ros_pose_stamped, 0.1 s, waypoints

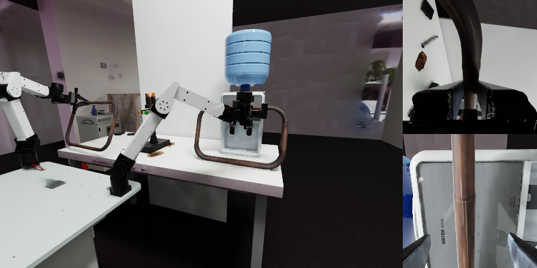R 467 -697 288, 100 0 0, 0 0 -100, 65. L 399 370 308, 88 -41 -24, 27 1 96, 19. Camera -436 -820 377, 90 37 -23, 38 -92 -1
right_pose: {position: {x: 0.4668, y: -0.6967, z: 0.2883}, orientation: {x: -0.501, y: 0.498, z: -0.500, w: 0.501}}
right_gripper: {position: 0.0650}
left_pose: {position: {x: 0.3994, y: 0.3696, z: 0.3075}, orientation: {x: 0.636, y: 0.463, z: 0.296, w: 0.541}}
left_gripper: {position: 0.0195}

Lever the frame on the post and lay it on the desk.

right_pose: {position: {x: 0.4671, y: -0.6960, z: 0.2889}, orientation: {x: -0.502, y: 0.498, z: -0.499, w: 0.501}}
right_gripper: {position: 0.0653}
left_pose: {position: {x: 0.4436, y: 0.3680, z: 0.2732}, orientation: {x: 0.646, y: 0.539, z: 0.264, w: 0.473}}
left_gripper: {position: 0.0000}
